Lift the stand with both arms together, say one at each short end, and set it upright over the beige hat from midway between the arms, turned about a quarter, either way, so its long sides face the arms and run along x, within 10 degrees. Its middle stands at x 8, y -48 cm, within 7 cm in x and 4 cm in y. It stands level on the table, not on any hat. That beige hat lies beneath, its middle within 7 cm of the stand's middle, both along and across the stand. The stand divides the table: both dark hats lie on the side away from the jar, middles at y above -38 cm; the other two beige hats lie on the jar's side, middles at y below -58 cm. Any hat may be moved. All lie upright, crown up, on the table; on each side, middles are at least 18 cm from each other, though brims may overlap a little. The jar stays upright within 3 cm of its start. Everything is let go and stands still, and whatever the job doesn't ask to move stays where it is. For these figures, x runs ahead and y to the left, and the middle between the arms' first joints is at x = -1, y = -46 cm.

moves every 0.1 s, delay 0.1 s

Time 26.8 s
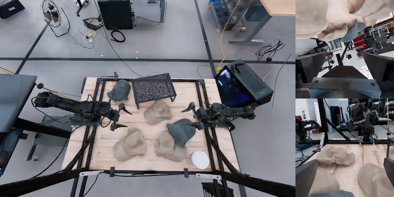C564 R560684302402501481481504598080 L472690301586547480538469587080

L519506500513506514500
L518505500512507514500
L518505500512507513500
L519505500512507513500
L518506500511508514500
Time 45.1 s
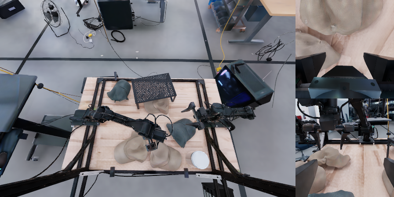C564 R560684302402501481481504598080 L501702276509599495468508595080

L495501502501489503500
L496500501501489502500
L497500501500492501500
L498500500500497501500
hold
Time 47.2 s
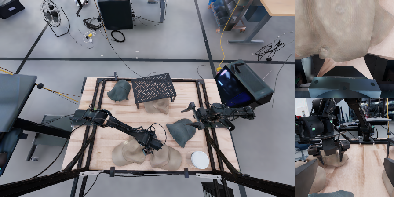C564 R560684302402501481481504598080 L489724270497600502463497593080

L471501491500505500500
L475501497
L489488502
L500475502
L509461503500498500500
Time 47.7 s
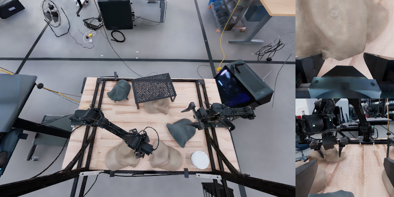C564 R560684302402501481481504598080 L480721267497600501467498595080

L510455503
L510459503500498500500
L507466503500498500500
L504482501
L501494500
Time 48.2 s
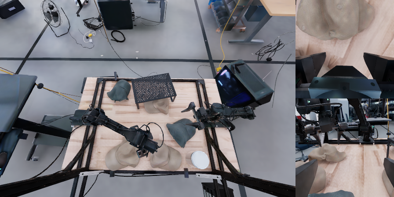C564 R560684302402501481481504598080 L485703269497600502465498593080

hold
hold
hold
R503502498498499496500
R506504495495498492500
R509505493492497488500
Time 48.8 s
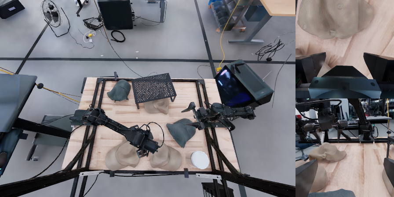C564 R560684301402506480480508598080 L485702269497600502464497593080

R511506492491497486500
R512507492490498485500
R512507492490498484500
R511506493490499484500
R511506493490499483500
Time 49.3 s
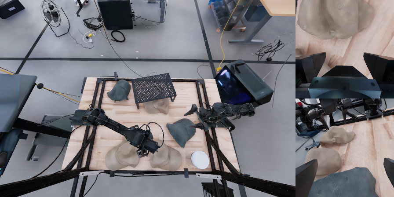C564 R565687298406524474481527594080 L485702269497600502464497593080

R510506492491500483500
R510506493491501482500
R510506492493501482500
R509506495493502482500
R510506493494501482500
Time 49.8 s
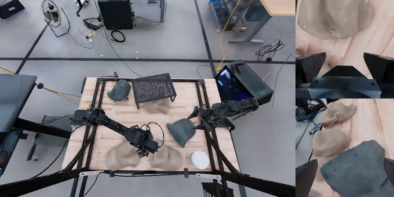C564 R571689294419550469495546589080 L485702269497600502464497593080

R509506494494503481500
R510506492495503481500
R510506494496504481500
R510506494497504481500
R510506494498505481500
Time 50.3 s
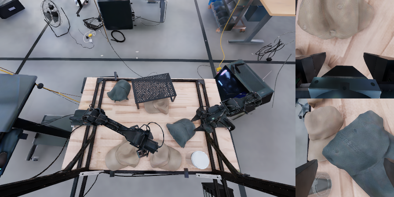C564 R575692292435569469513551585080 L485702269497600502464497593080

R511506493499505481500
R511506493500505481500
R510506494501506482500
R511506493502506482500
R512507493504506482500
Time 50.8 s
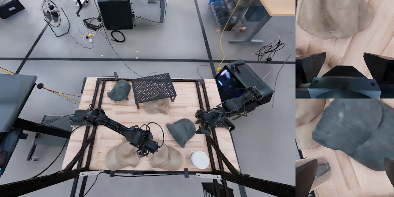C564 R580695288460588474539542582080 L485702269497600502464497593080

R512506493505506482500
R513507492507505482500
R513507492508505483500
R513506492508504486500
R511505493508504489500
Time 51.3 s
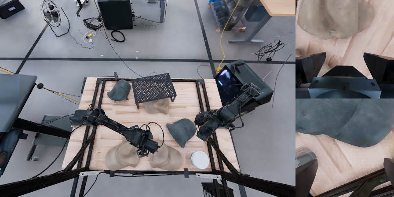C564 R586699284487599489555517582080 L485702269497600502464497593080

R509505494507503492500
R506503496505501495500
R504502497503501496500
R504502497503500497500
R504502498503500497500
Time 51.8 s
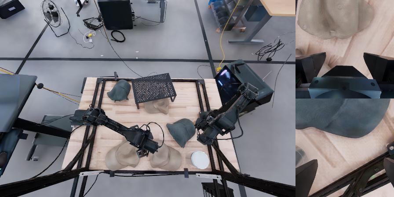C564 R589701282496600497558504581080 L485702269497600502464497593080

R504502498503500497500
R504502498503500497500
R504502497503500498500
R502501498
hold
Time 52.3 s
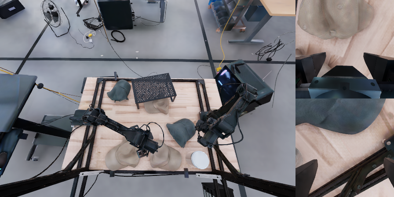C564 R590702281500600502559498581080 L485702269497600502464497593080

hold
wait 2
R500512500500499499500
R500525501
R501535502500499499500
R500537501
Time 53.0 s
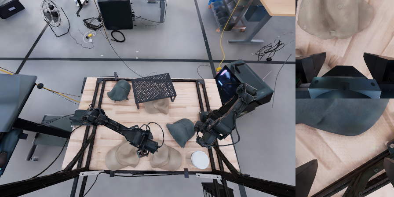C564 R590710281501600502558498581080 L485702269497600502464497593080

R500533500
R500532500
R500535500
R501523500
R498514502
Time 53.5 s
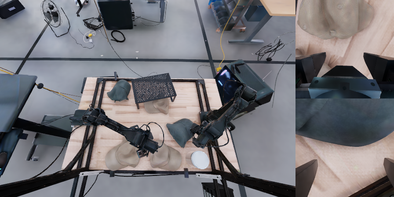C564 R590724281500600502558498582080 L485702269497600502464497593080

R495512504
R490510509501499501500
R484503511
R480500514501500502500
R477499515
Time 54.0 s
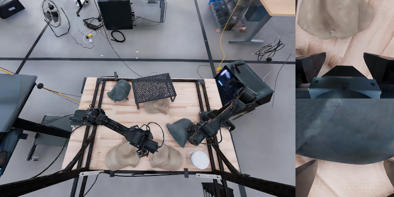C564 R586728285500600502557498582080 L485702269497600502464497593080

R473499517502500502500
R470499519503500503500
R481500512502500503500
R481500512501500502500
R475499516502500502500
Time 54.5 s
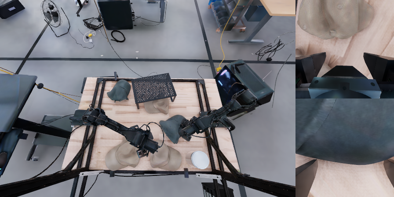C564 R574728292496600505557498582080 L485702269497600502464497593080

R474499516
R480499512501499502500
R492490505
R501480500500498500500
R505468495500496501500
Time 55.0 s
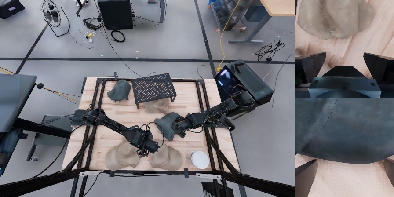C564 R565726297493600506556499583080 L485702269497600502464497593080

R508462495500496500500
R508458494500495500500
R509459494500495500500
R508465495500496500500
R506472496500497500500
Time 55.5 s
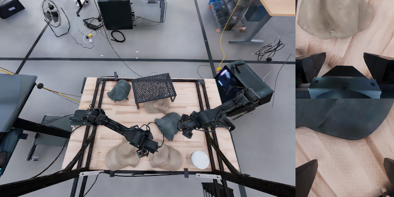C564 R569707294493600506550498586080 L485702269497600502464497593080

R503485498
R501495499
hold
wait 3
R499513503500498500500 L487500494499503499500
R497527507500496500500 L474501488499506498500
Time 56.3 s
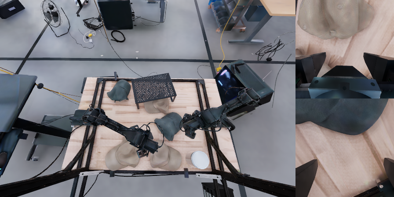C564 R570703293493600506548498588080 L483702269497600502465497594080

R498535507500496500500 L467501484498509497500
R498535504 L467500485498509497500
R499535503 L466500485498509497500
R499521502500499499500 L479500490499506498500
R500516501 L479500490498506498500
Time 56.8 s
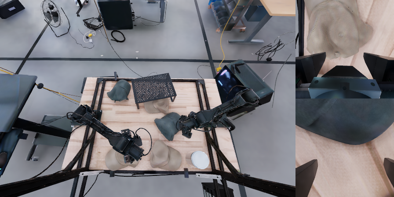C564 R569719296492600505545499589080 L468703261502600499479502598080

R499516500 L473500488497508497500
R501521501 L466500484497510496500
R499514500 L478500490498507497500
R496507502 L478500490498507498500
R491504504500500501500 L472500487498509498500
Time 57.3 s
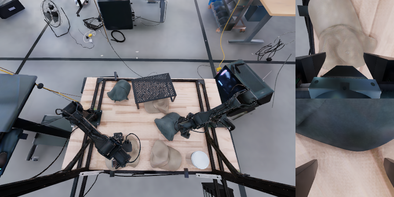C564 R569725296493600505544498590080 L456702256506600494491506599080

R489504506 L466500484497511497500
R493502503 L479500491498507498500
R487500501501500501500 L480500491498507499500
R479500500501500502500 L475499488498509498500
R468499501 L480500490499507499500
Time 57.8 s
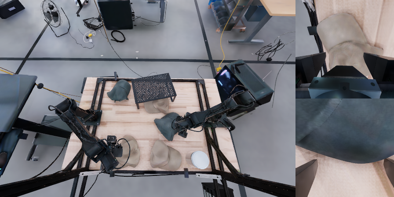C564 R564726298492600506544498590080 L444703250508599490506510599080

R464498501 L494500497
R476499501
R476499501
R470500501
R474499501
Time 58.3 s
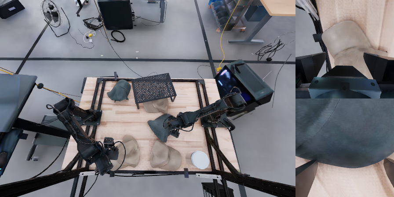C564 R548726298491599506545499589080 L441703249509599489510510599080

R475499500
R469499499
R474499498
R474499498
R469500498
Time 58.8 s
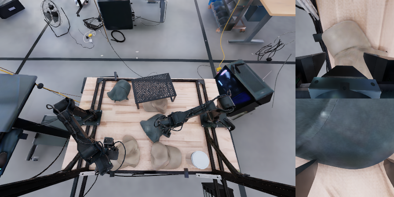C564 R535726298491599506545498590080 L441702248509599489510510599080

R474499498
R474499501
R468499502
R474499502
R475499506500500501500
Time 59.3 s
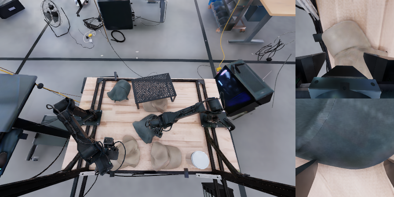C564 R520726298491599506545499589080 L441702248509599489510510599080

R470500509501500502500
R475499508
R476499509502500503500
R471499512503500505500
R475499510503500505500
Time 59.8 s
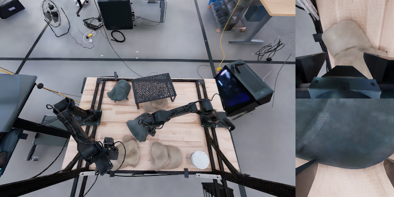C564 R507726302487599508544499590080 L441702248509599489510510599080

R474499510503500506500
R470500509504499508500
R475499508503500507500
R474499507503500507500
R468499506504500507500
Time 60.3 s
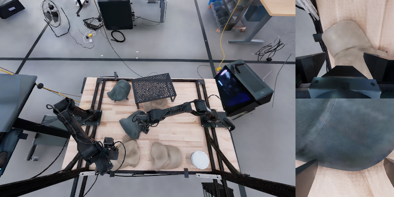C564 R495726306476596513544499590080 L441702248509599489510510599080

R474498504503500506500
R474499505504500506500
R469499505504500508500
R474498504503500507500
R474499504503500507500
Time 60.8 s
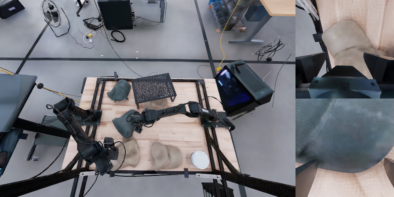C564 R481725308464591519544499590080 L441702248509599489510510599080

R468500505504500507500
R475499504503500506500
R480499503503500504500
R480500504502500504500
R489487501501500503500
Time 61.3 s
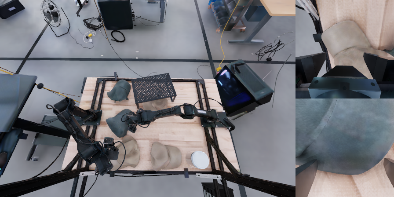C564 R470725309456587523544499590080 L441702248509599489510510599080

R501474499
R507466496500499502500
R507467496500499503500
R506474497
R504479497500499502500
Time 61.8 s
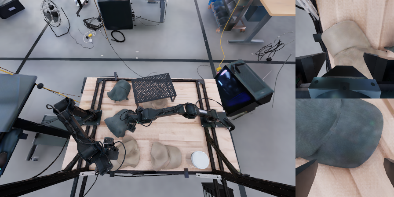C564 R470712308453585523543500590080 L441702248509599489510510599080

R502487499
R502491499
R502490499
R503489499500500501500
R502490499
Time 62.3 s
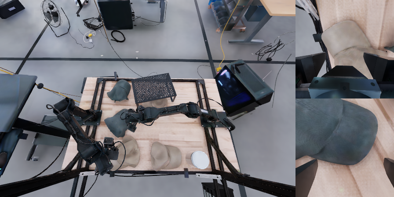C564 R472705308451584522542501591080 L441702248509599489510510599080

R501494499
R501495499
R501494499500499501500
R501495499
R501495499
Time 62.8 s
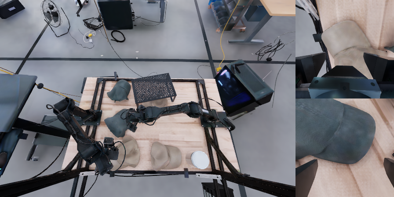C564 R472703307450584522542501591080 L441702248509599489510510599080

R501496500
R500498500
hold
hold
hold
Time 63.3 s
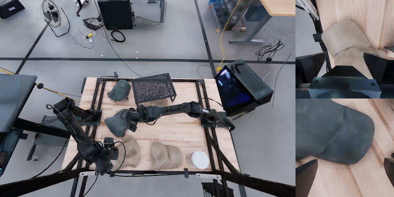C564 R472702307450584522542501591080 L441702248509599489510510599080

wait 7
R505500491500496499500
R510500482501491498500
R515501472502486496500
R517500469503483495500
R517500468503481494500
R517499470503481494500
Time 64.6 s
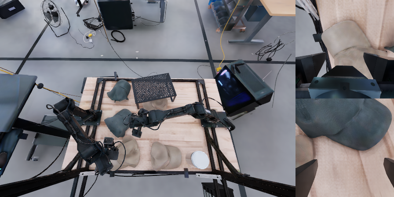C564 R479702294452587513519496598080 L441702248509599489510510599080

R516499471503481494500
R515500471503481495500
R515500473503480495500
R515500473503480495500
R515500474502481495500
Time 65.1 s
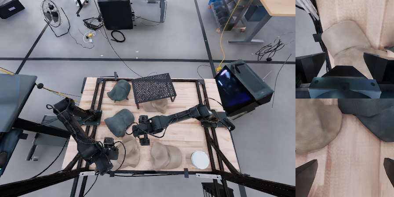C564 R487702281458591501485492598080 L441702248509599489510510599080

R514498474502481496500
R514498474502480496500
R514499475502480496500
R514499474502480496500
R514500474502480497500
